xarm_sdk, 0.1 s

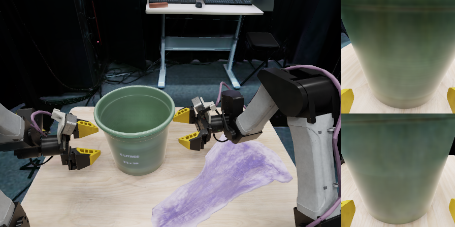R 333 -40 91, -15 99 -4, 99 15 -1, 94. L 280 207 92, 28 -95 -14, -96 -29 3, 94. Camera -168 9 563, 77 -3 -63, -2 -100 2
right.set_servo_cartesian([332.8, -40.3, 91.1, -166.0, -87.4, 84.6])
right.set_gripper_position(850)
left.set_servo_cartesian([279.8, 206.7, 92.2, 167.8, -81.8, -61.3])
left.set_gripper_position(850)

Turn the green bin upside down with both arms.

right.set_servo_cartesian([332.2, -33.4, 91.2, -166.2, -87.4, 85.2])
left.set_servo_cartesian([281.9, 201.7, 92.9, 169.7, -81.4, -64.0])
